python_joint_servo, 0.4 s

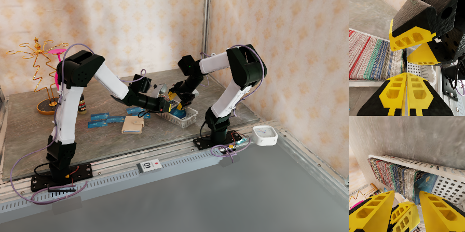R joints 13 60 32 -31 -14 80, 236 -205 77, 42 35 -83, -77 -35 -54, 48. L joints -56 113 58 22 20 -17, 209 -163 67, 12 -86 -50, -84 -36 42, 0. Camera -795 183 694, 79 -29 -53, -35 -94 0
right.servo_j([0.225, 1.054, 0.557, -0.539, -0.251, 1.402])
right.gripper.move(0.048)
left.servo_j([-0.979, 1.965, 1.020, 0.389, 0.340, -0.301])
left.gripper.move(0.000)

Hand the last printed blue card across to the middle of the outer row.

right.servo_j([0.225, 1.011, 0.558, -0.567, -0.254, 1.402])
right.gripper.move(0.079)
left.servo_j([-0.975, 1.959, 1.020, 0.384, 0.345, -0.300])
